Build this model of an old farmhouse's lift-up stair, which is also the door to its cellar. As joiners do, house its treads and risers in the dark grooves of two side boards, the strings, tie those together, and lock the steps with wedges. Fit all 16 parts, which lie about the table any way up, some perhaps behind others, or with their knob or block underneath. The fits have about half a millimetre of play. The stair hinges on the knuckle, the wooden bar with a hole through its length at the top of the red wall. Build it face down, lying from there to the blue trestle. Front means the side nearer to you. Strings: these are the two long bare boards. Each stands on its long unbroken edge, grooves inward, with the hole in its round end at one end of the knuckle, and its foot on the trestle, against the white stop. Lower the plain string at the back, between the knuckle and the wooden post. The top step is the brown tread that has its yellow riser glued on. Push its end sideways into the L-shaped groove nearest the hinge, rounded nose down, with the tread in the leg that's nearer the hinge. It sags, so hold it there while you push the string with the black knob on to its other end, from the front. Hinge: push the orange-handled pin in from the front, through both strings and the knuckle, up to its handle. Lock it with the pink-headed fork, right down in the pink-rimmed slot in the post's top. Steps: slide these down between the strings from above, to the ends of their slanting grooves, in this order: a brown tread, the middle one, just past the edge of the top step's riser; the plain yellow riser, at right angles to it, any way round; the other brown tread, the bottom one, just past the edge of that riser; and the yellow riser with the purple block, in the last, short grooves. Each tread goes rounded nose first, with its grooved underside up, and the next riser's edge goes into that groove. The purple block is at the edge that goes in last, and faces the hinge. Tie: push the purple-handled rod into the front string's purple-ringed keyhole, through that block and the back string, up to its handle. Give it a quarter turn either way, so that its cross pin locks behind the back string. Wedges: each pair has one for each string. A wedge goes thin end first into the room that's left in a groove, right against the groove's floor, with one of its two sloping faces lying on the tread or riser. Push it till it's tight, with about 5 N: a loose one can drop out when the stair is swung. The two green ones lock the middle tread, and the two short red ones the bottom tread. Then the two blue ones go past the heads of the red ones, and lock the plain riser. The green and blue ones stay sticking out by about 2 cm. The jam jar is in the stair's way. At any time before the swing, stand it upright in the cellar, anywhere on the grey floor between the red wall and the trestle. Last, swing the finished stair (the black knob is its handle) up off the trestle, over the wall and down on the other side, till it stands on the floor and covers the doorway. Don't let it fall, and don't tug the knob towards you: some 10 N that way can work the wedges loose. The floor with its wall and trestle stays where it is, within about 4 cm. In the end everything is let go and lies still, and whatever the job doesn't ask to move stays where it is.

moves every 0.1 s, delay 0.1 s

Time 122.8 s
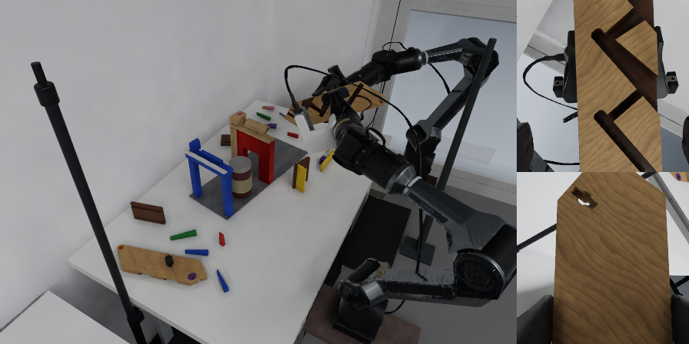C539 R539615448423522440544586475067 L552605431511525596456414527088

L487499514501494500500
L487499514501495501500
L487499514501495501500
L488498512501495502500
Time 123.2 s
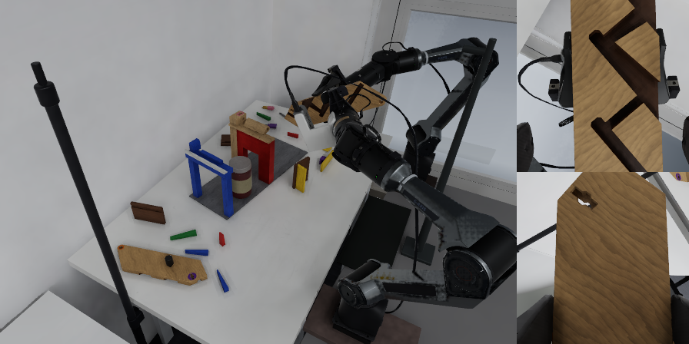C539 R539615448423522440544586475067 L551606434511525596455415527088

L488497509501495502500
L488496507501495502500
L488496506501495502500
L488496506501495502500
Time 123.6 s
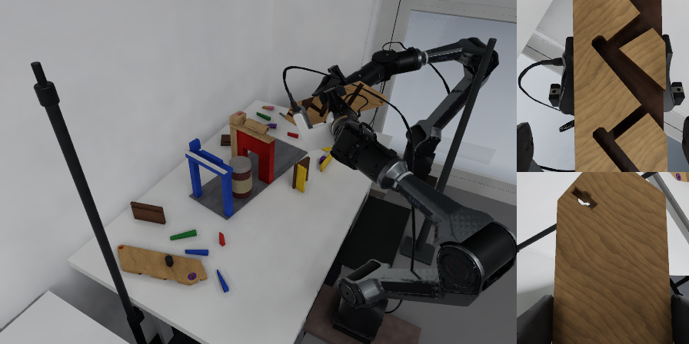C539 R539615448423522440544586475067 L551607435511526596455415528088

L488496506501495502500
L488496506501495502500
L488496505501495502500
L488495505502495502500
L488495505502495502500
L487495505501495502500
L488495505501495502500
L488495505502495502500
L488496505501495502500
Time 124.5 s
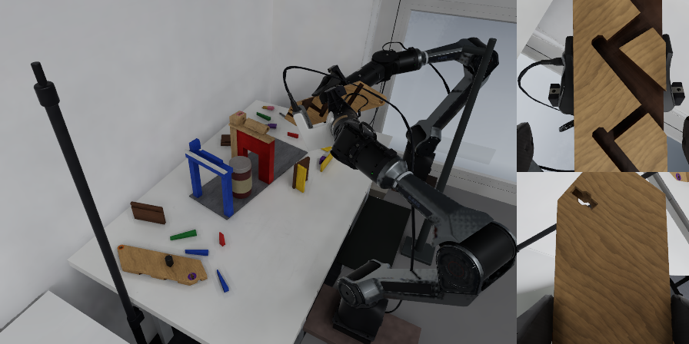C539 R539615448423522440544586475067 L551607435511526596454416528088

L488496505501495502500
L488496505501495502500
L488496505501495502500
L488496505502495502500
L488496505502495503500
L488496505501495503500
L488496505501495502500
L488496505501495502500
L488496505502495502500
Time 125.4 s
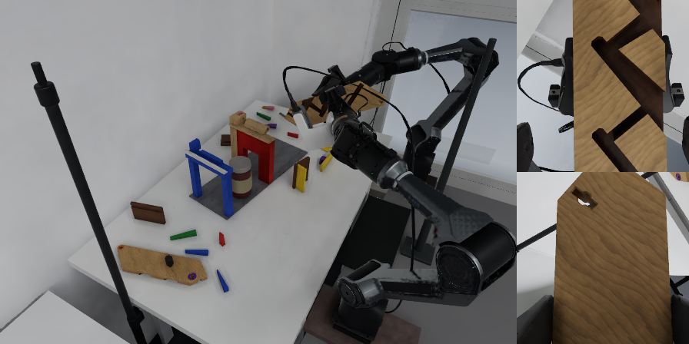C539 R539615448423522440544586475067 L551607435511526596454416528088

L488496505502495502500
L488496505501495503500
L488496505501495503500
L489496505501496502500
L488496505501496502500
L488496505502495502500
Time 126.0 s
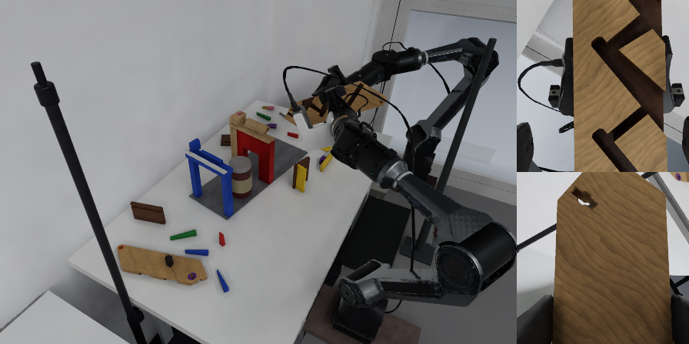C539 R539615448423522440544586475067 L551607436511526596454416528088

L489496505502496502500
L489496505502495502500
L488496505501495502500
L488497505501495502500
L488497504501495502500
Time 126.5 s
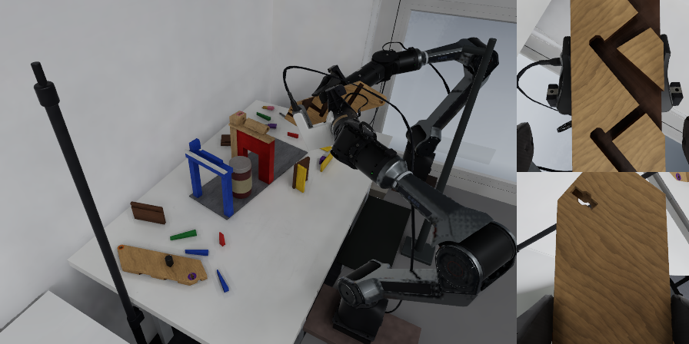C539 R539615448423522440544586475067 L551606436511525596454415527088

L488497504501495502500
L488497505501495502500
L488497505501495502500
L488497504501495502500
L488497504501495502500
L488497505501495502500
L488497505501495502500
L488497504501495502500
L488497504501495502500
L488497505501495502500
L488497505501495502500
L488497504501495502500
L488497504501495502500
L488497505501495502500
L488497505501495502500
L488497504501495502500
L488497504501495502500
L488497505501495502500
L488497505501495502500
L488497504501495502500
L488497504501495502500
L488497505501495502500
L488497505501495502500
L488497504501495502500
L488497504501495502500
L488497505501495502500
L488497505501495502500
L488497504501495502500
L488497504501495502500
L488497504501495502500
L488497505501495502500
L488497505501495502500
L490497504501496502500
L492498504501497502500
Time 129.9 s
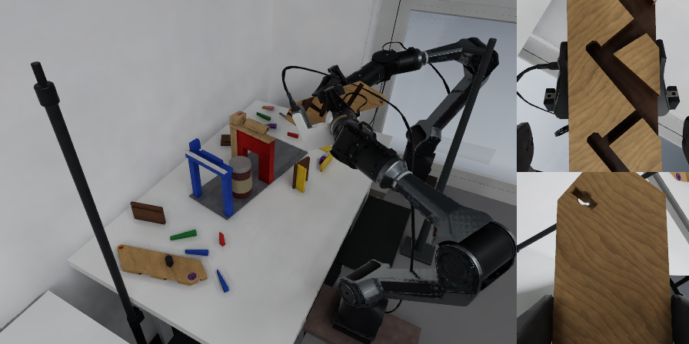C539 R539615448423522440544586475067 L550606436509525596454415526088

L493498503500497502500
L492498503500497502500
L492499509501498502500
L492500514502498502500
L493500518502498502500
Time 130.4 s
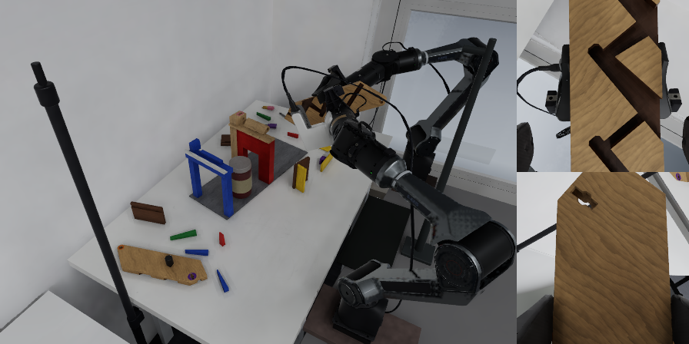C539 R539615448423522440544586475067 L550607437510526596455415527088

L493500519503498502500
L493501519502498502500
L493501517502499502500
L494501513
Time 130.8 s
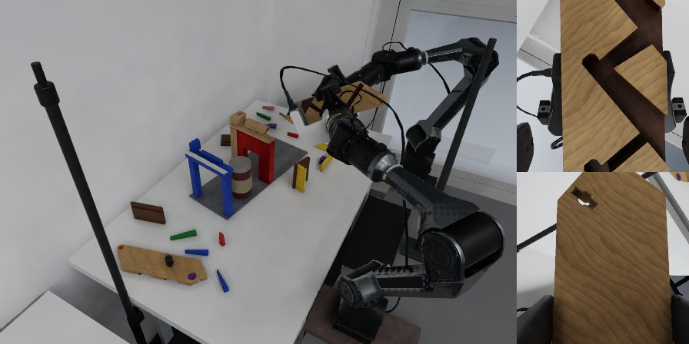C539 R539615448423522440544586475067 L549608442510524596454415526088

L495499511502499502500
L496498511502498502500
L497498510502498502500
L497498509501498503500
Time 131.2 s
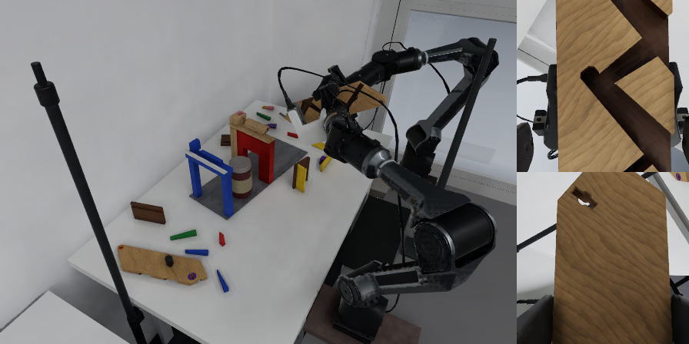C539 R539615448423522440544586475067 L549610445510523597454415526088

L497497509501499503500
L498497508501499503500
L498496506501499503500
L498495504501499503500
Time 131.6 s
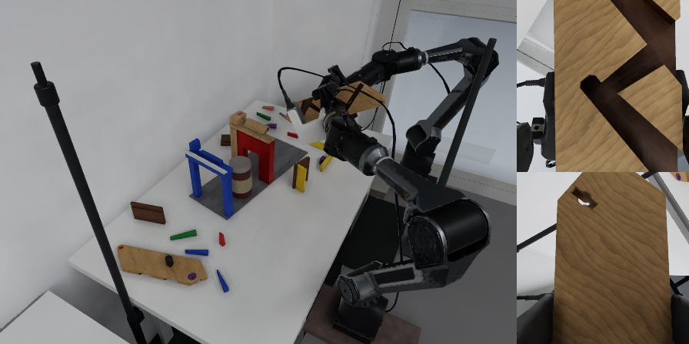C539 R539615448423522440544586475067 L549610448510524597454415526088

L497494502502499503500
L497494502502499503500
L498495502501499503500
L497496501501499503500
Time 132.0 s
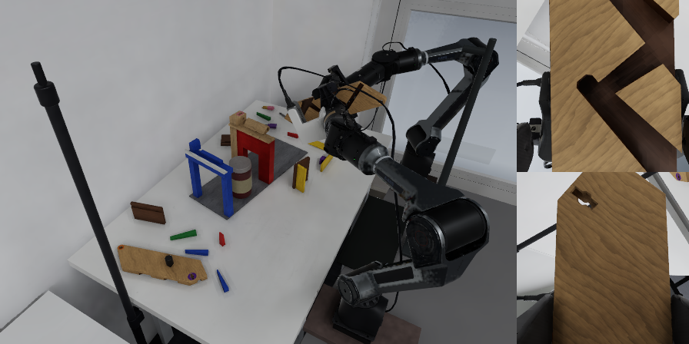C539 R539615448423522440544586475067 L549610448510523597454415526088

L497496501501499503500
L497496501501499503500
L497496501501499503500
L497496501501499503500
L497496501501499503500
L497496501501499503500
L498496501
L498497501
hold
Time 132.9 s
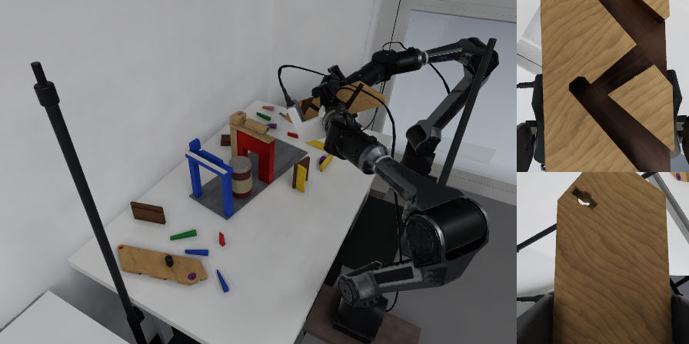C539 R539615448423522440544586475067 L548609448509523597455414524088

hold
hold
hold
hold
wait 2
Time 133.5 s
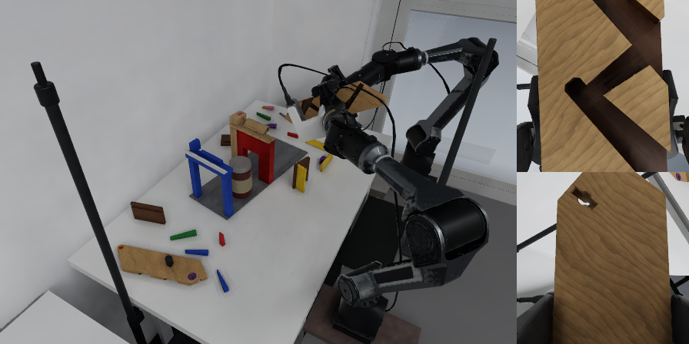C539 R539615448423522440544586475067 L548609448509523597455414524088

hold
hold
L500500500500500500460
L501500500500500500460
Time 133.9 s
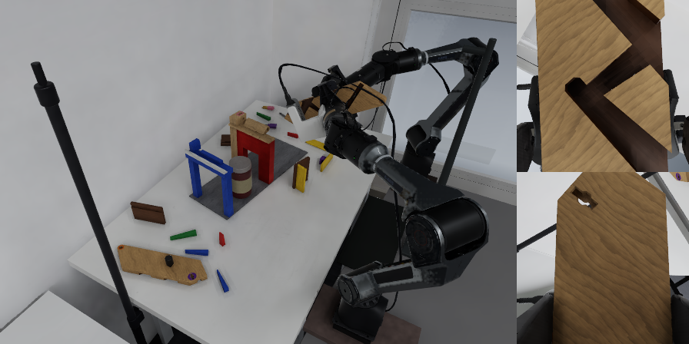C539 R539615448423522440544586475067 L548609448509523597456414524075

L500500500500500500460
L500500500500500499460
L500500500500500499460
L500500500500500500460
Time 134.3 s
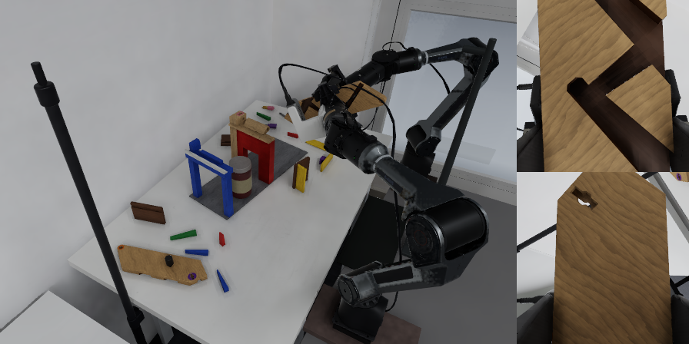C539 R539615449423522441544586475067 L548609448509523597456414524067

hold
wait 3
R500500500500500500514
R500500500500500500513
R500500500500500500511
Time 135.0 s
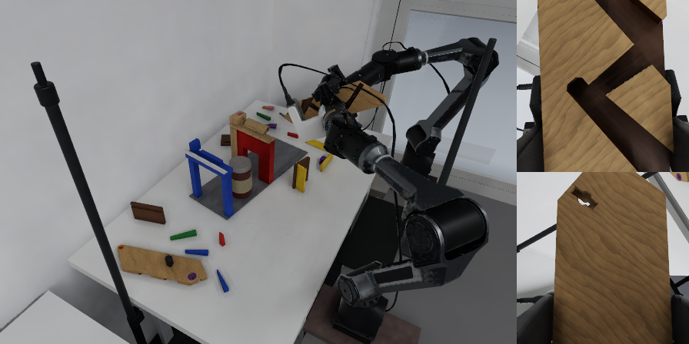C539 R539614449423522441543587475078 L548610448509523597456414525067

hold
L501498499
L501498499
R504500503 L501498499
R507499506 L500498499
R511499508 L500498499
R513500509 L500498499
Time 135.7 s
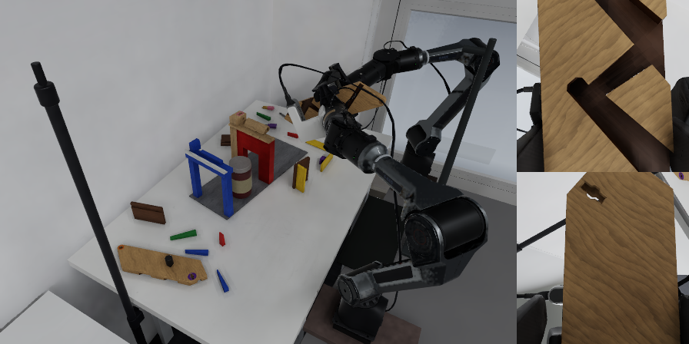C539 R540613450423521440543587475078 L549610448509523597456414525067

R513501511 L500498499
R513502511
R511503511 L500498499
R506505508 L500498499
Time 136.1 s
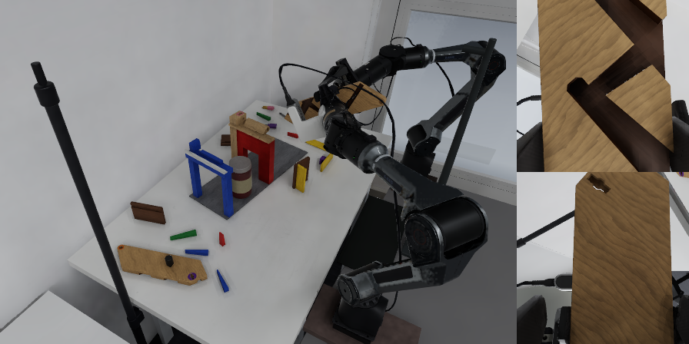C539 R545611452423520440542587475078 L549610448509523597456414525067

R504505507500501497500 L500498499
R504506507500502497500 L500498499
R505505508499502497500 L500498499
R505504509 L500498499
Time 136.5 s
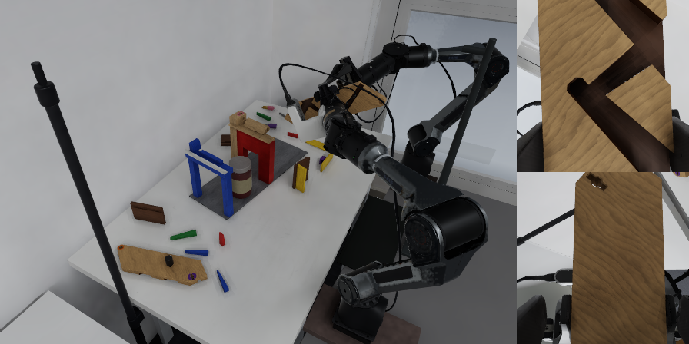C539 R547610454423521440543587476078 L549610448509524597456414525067

R504505509 L500498499
R502506507
R499507505
R498507505
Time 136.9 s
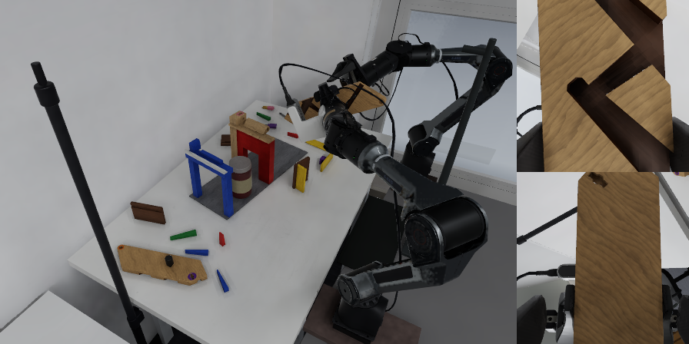C539 R549610455423521439543587476078 L549610448509524597456414525067

R497507505
R497507504
R496508504
R496507504
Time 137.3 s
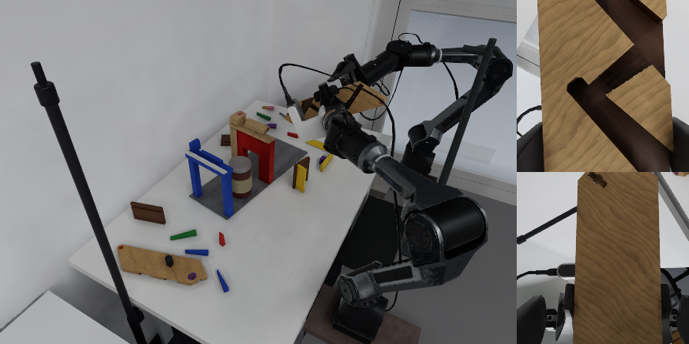C539 R549610455423521439543587476078 L549610448509524597456414525067

R497507504
R496507504
R496507504
R496507504
R496507504
R496507504
R497506504
R497504503
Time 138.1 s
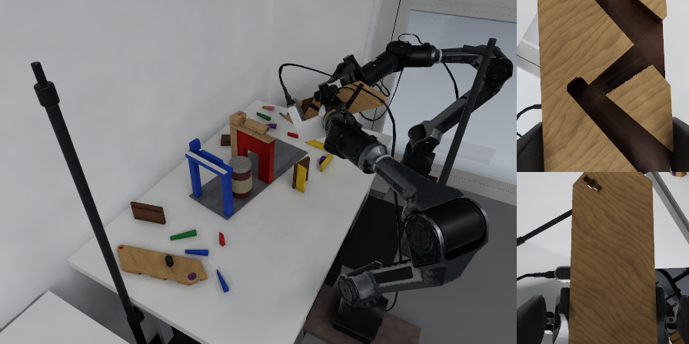C539 R549611455423522440544587476078 L549609448509523597456414525067

R498503502
R498502501
R498502501
R498501501
R498501501
R498501501
R498501501
R498501501
R498501501
R498501500
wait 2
R497501503504500503510
R494501505508500505510
R492502508513499509505
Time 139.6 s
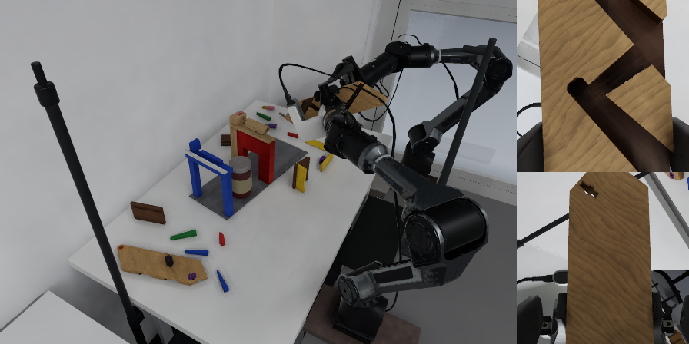C539 R548612456423523440543588478087 L549609448509523597456414525067

R490501510516499511500
R489500513519499513500
R489498513520499513500
R489497514521498514500 L489500504500495500490
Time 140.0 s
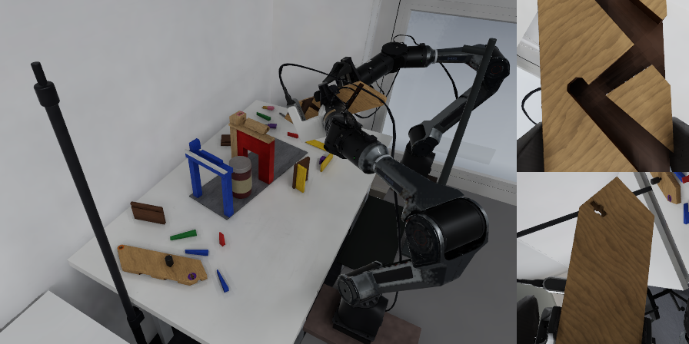C539 R546614459422524443533594495088 L549609448509523597456414525067

R489498514521498514500 L478500508501490501490
R489499514522498513500 L465500512501485502490
R490499513522498512500 L458501514501483503490
R493498509516498509500 L467501512500487503490
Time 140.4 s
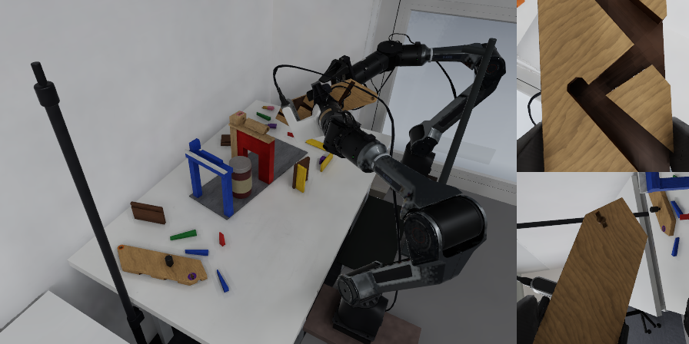C539 R543614463420526446522597513088 L541609450498522598454413519067

R494499510516498509500 L466501510500487504490
R493499511516498509500 L462500509500485505490
R494498510515498509500 L465500507500486505490
R495498509515498509500 L462500505500485506490
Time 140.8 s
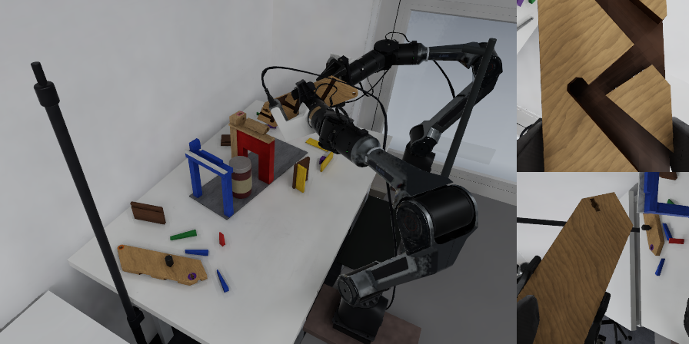C539 R540615466419527448513595529088 L530609454482521596453412511067

R495498509515498509500 L464499503500485506490
R495497509514498508500 L465499503499486507490
R497496506511498506500 L475498502499490506490
R497496505509498505500 L480498501499493506490
